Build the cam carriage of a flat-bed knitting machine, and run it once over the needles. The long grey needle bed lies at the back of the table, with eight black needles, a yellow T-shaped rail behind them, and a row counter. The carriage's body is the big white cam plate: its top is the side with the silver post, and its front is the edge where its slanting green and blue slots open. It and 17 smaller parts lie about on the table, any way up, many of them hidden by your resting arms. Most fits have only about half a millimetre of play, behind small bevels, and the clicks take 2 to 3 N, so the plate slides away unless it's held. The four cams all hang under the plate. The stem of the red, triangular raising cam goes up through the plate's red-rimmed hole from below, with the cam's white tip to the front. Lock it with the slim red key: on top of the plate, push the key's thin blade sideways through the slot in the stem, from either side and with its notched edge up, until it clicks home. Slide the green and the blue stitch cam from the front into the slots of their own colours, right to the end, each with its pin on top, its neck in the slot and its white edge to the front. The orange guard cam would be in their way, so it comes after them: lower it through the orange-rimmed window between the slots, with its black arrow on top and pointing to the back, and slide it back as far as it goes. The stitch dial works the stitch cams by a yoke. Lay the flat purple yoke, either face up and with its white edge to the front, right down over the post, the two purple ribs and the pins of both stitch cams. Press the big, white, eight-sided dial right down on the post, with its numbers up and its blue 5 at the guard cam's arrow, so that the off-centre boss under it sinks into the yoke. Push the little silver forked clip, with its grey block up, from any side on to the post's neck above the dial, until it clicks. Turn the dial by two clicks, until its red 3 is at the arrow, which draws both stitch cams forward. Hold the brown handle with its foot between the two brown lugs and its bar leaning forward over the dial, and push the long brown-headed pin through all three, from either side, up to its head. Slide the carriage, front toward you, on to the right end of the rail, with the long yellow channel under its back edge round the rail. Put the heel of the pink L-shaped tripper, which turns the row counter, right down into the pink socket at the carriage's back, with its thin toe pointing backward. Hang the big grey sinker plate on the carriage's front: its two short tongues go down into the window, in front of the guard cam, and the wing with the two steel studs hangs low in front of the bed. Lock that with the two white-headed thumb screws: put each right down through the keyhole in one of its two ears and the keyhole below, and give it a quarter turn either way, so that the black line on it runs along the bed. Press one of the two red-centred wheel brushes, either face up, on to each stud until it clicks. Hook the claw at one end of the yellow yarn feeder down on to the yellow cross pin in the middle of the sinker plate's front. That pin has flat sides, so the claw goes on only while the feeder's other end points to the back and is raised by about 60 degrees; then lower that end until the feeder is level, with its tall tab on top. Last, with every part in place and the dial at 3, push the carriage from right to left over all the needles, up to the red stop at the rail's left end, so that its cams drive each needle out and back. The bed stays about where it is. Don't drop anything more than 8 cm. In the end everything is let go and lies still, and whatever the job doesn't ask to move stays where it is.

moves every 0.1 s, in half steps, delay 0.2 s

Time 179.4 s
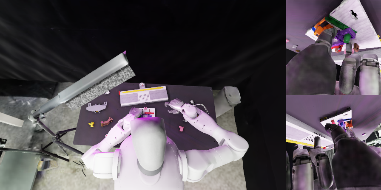C566 R551797351470595510540522411027e631731272 L499819342527596502498499600044e421774258

hold
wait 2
L498490500
L494478500
L492472502
L494480500
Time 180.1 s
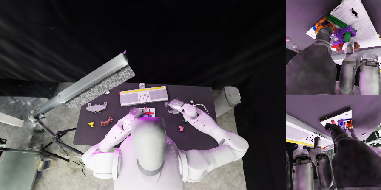C566 R551797351470595510540522411027e631731272 L499817342527596502499499600055e421773258

L496492500
hold
hold
hold
R516506507498512502500e502500494
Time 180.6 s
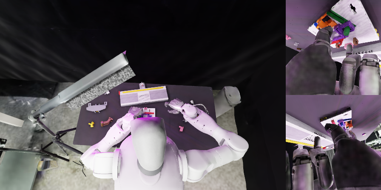C566 R551797351470595510540522411027e631732272 L498814342527596502499499600055e420773258

R553522527492538506500e505504484
R604546542484568507500e507506474
R644566534476586505500e508506468
R663574515474590501500e508504466
R649566494476578497500e507502472
R597542487482550497500e505500482
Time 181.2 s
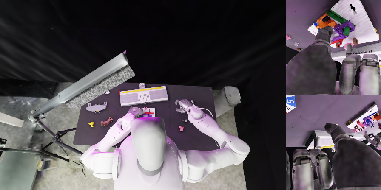C566 R575808358473595513486509401027e632733267 L498814342527596502498499600055e420773258

R536516492494518500500e502500494
R506502498
hold
hold
hold
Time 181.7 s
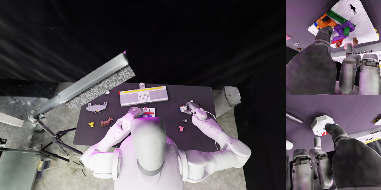C566 R592815357477597511458500409027e633733263 L498814342527596502498499600055e420773258

R500502500500500500517
R498506502500498500517
R496506502500498500524
R496506500500498500517
R498508500500498500520
R498510502500500500513
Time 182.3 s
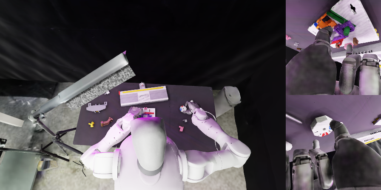C566 R592816357477597511459500409053e633733264 L498814342527596502498499600055e420773258

R496510502500500500507
R498508500
R498506500
R498506502
R498508502
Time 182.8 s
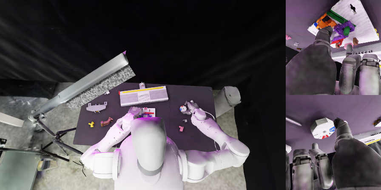C566 R591818357477597511459500409069e632734265 L498814342527596502498499600055e420773258

R498508500
R498508500
R498506500
R498506500
R498508502
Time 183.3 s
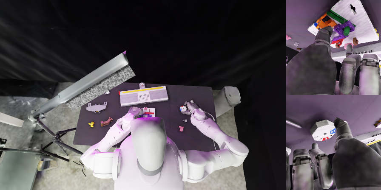C566 R591820357477597511459500409069e632736265 L498814342527596502498499600055e420773258

R498508502
R498504500
R500502500500500500460
R500502500500500500460
R500502500500500500460
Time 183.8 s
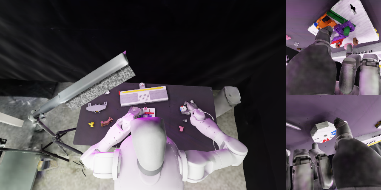C566 R590821358477597511459500409060e631736266 L498814342527596502498499600055e420773258

R500500500500500500460
R500500500500500498460
hold
hold
hold
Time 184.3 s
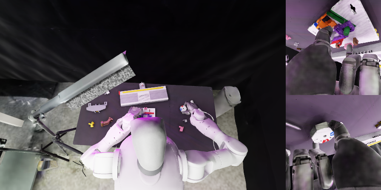C566 R590821358477597511459501409050e631736266 L498814342527596502498499600055e419772259

hold
L500498502502502500500e496496506
L498490506504510500500e477482521
L491482512506518500500e454460540
L475476515508522502500e435436551
L451474517506522504500e425414550
L427472520504520506500e422398540
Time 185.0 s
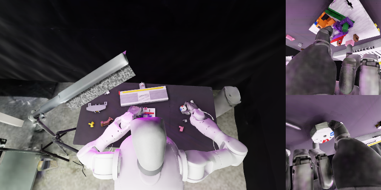C566 R590821358478597511459501409050e631736266 L497811343528596502508496600055e413766263

L405468523504512506500e427388524
L393462524504504504500e434386506
L389458522502498502500e447394489
L397456518502494502500e459410478
L417462516502492500500e473434477
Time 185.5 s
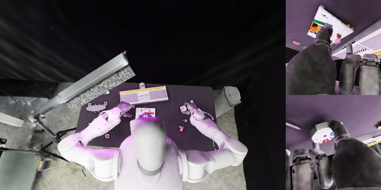C566 R590821358478597511459501409050e631736266 L475803347525597501520494598055e395741270

L449476509502494498500e485460483
L480490503e494484492
L496498502
hold
hold
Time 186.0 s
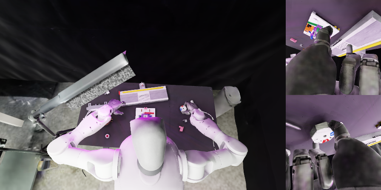C566 R590821358478597511459501409050e631737266 L461797350525597503516493599055e389728266

hold
R478494503500494504490e498502506
R419474514500478508490e491506524
R351446520501458514490e482510545
R305418516505442516490e475506563
R292400497505434512490e468498574
R305394477506430506490e466488578
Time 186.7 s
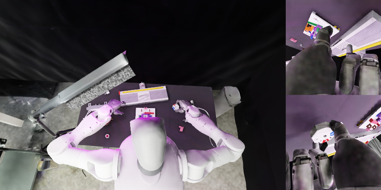C566 R568814360469595504481498402050e629737273 L461797350525597503516493599055e389728266

R340404463506434500490e466480572
R384426460506448498490e471478557
R433456470504470498490e482484533
R475482489502488498490e493494514
R494496500
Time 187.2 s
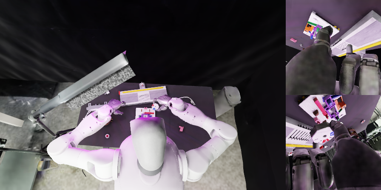C566 R527791352468594491535502406050e621734289 L461797350525597503516493599055e389728266

hold
hold
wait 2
R475516489500488500490e487504515
R426558464502462494490e453512550
R399588440505442488490e426514570
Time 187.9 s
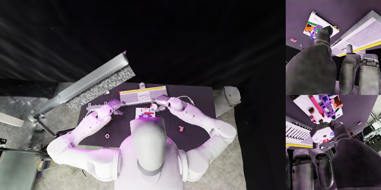C566 R524791351470595490539502408050e619734292 L461797350525597503516493599055e389728266

R421572446505450490490e435510557
R467530474502478496490e471504524
R494506496
hold
hold
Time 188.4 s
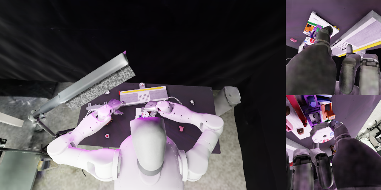C566 R509805341480597484567501426050e608736302 L461797350525597503516493599055e389728266

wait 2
R500506500498500500490
R500510500496498500490
R500510500496498500490
R500510500
R500510498
R500508498
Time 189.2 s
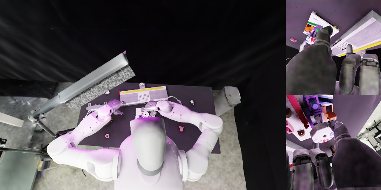C566 R509807342481596482568500426050e607737303 L461797350525597503516493599055e389728266

R500508500
R500508500
R500508500
R500508500
R500506500
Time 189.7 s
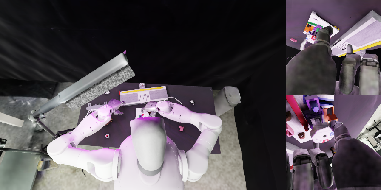C566 R509809341481596482568500426050e606737303 L461797350525597503516493599055e389728266

R500506500
R500506500
R500506498
R500506498
R500508500
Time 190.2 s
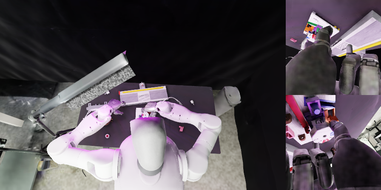C566 R509811341481596482568500426050e606738303 L461797350525597503516493599055e389728266

R500508500
R500508500
R500504500
hold
hold
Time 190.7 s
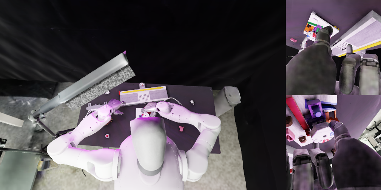C566 R509812341481596482568500426050e605739303 L461797350525597503516493599055e389728266

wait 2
R500504500
R500506500
R500508500
R500506500
R500506500
R500506500498498500490
R500508500
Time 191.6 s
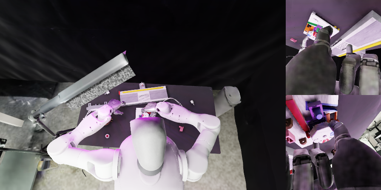C566 R509814342481596482568500426050e605739303 L461797350525597503516493599055e389728266

R500506500
R500504498
R500504498
R500506500
R500506500
